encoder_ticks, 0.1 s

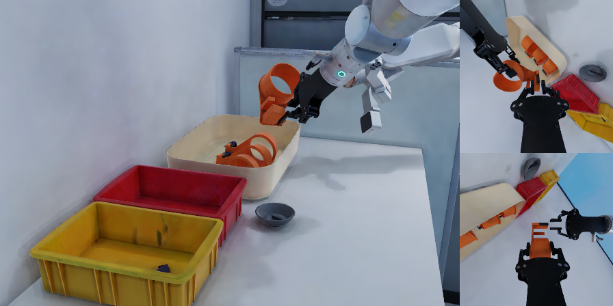R joints 49 68 -66 -91 -76 -11 -29, 530 -191 213, 62 77 -17, -54 57 62, 53. L joints -111 16 120 -96 -10 19 -21, 518 -106 204, 57 -50 -65, -24 65 -72, 18. Camera 339 814 453, 30 -89 -35, -95 -32 0
2605,2827,1295,1010,1188,1918,1723,53,780,2227,3411,959,1936,2266,1805,18

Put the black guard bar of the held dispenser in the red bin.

2605,2827,1295,1010,1188,1918,1722,12,798,2207,3414,990,1940,2260,1813,19
